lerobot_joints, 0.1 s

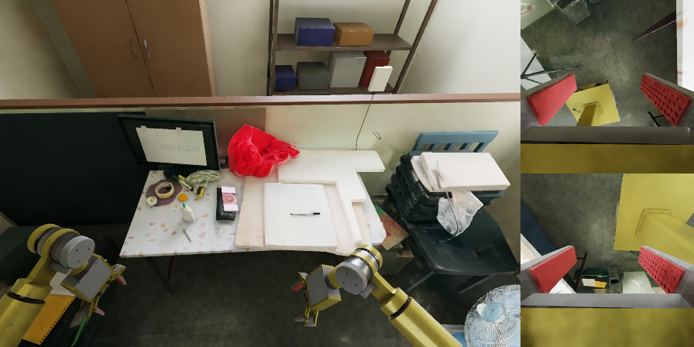R joints -93 95 -132 96 11 -84 -51, 326 -122 114, -2 37 -93, -100 -4 0, 83. L joints -84 -82 106 -115 -6 107 -91, 318 452 155, -2 0 -100, 95 -30 -2, 83. Torso joints 375. Base. Camera 67 4 983, 70 0 -72, 2 -100 2
{"right_j1.pos": -92.7, "right_j2.pos": 95.0, "right_j3.pos": -132.3, "right_j4.pos": 96.4, "right_j5.pos": 11.3, "right_j6.pos": -84.0, "right_j7.pos": -50.6, "right_grip.pos": 100, "left_j1.pos": -83.5, "left_j2.pos": -82.2, "left_j3.pos": 106.0, "left_j4.pos": -114.9, "left_j5.pos": -6.2, "left_j6.pos": 107.4, "left_j7.pos": -91.2, "left_grip.pos": 100, "t1.pos": 375.0, "forward.pos": 0.0, "left.pos": 0.0, "turn_left.pos": 0.0}

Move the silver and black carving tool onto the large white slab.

{"right_j1.pos": -92.7, "right_j2.pos": 95.0, "right_j3.pos": -132.3, "right_j4.pos": 96.4, "right_j5.pos": 11.3, "right_j6.pos": -84.0, "right_j7.pos": -50.7, "right_grip.pos": 100, "left_j1.pos": -83.5, "left_j2.pos": -82.2, "left_j3.pos": 106.0, "left_j4.pos": -114.9, "left_j5.pos": -6.2, "left_j6.pos": 107.4, "left_j7.pos": -91.2, "left_grip.pos": 100, "t1.pos": 375.0, "forward.pos": 9.5, "left.pos": -3.2, "turn_left.pos": 0.0}
